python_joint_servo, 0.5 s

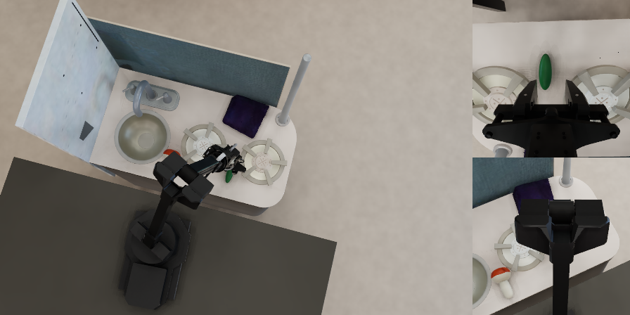R joints -29 26 39 1 23 -26, 226 -129 57, 0 0 -100, 9 100 0, 36. Camera 39 -179 1296, 17 3 -98, 19 -98 1
arm.servo_j([-0.514, 0.452, 0.680, 0.021, 0.407, -0.446])
arm.gripper.move(0.036)

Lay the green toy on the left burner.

arm.servo_j([-0.545, 0.539, 0.653, 0.015, 0.356, -0.470])
